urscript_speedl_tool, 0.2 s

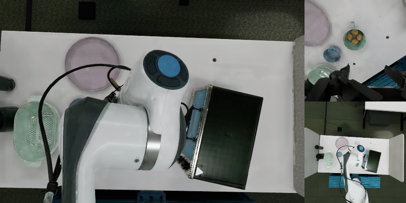R -89 618 -46, -27 93 -27, 69 0 -72, 83. Camera 935, 3 100 4, 100 -3 0

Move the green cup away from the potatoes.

speedl(in_tool([0.047, -0.069, 0.090, 0.17, -0.27, 0.19]), a=5)
rq_move(0)
